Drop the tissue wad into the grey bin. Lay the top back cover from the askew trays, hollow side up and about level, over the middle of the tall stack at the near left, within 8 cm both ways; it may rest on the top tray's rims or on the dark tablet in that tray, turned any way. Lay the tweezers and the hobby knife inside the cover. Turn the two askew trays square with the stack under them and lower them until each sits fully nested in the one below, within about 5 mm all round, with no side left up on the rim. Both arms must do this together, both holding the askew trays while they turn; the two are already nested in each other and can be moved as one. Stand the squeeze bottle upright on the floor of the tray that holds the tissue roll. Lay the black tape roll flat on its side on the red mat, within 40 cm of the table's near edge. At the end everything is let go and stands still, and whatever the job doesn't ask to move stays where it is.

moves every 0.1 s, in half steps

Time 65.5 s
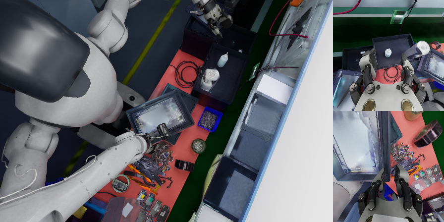C576 R480717258528595516544502410025e418606210 L565670378565553445439492421063e451661431

L518498414519526483500e542478497
L517496367526540474500e560464494
L502502327531554470500e576452489
L477514299536566467500e587440480
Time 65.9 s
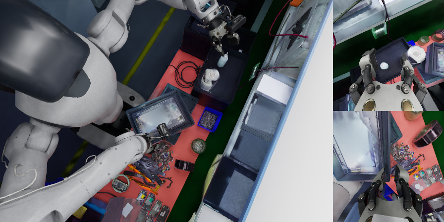C576 R480717258528595516544502410025e418606210 L567670350557552437419520444063e463653429

L444532287540578468500e591430470
L402556290542588471500e593422458
L366584314544596475500e588416447
L334612356546598485500e580412438
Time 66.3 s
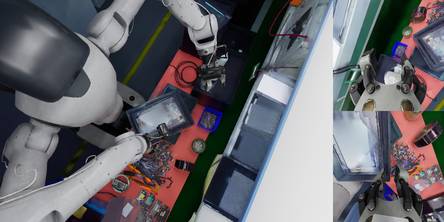C576 R480717258528595516544502410025e418606210 L545682311524564427411545511063e480638420

L320626414550594494500e568406430
L323624473552590500500e557408424
L336620522553580508500e545416422
L357606563553568512500e533424425
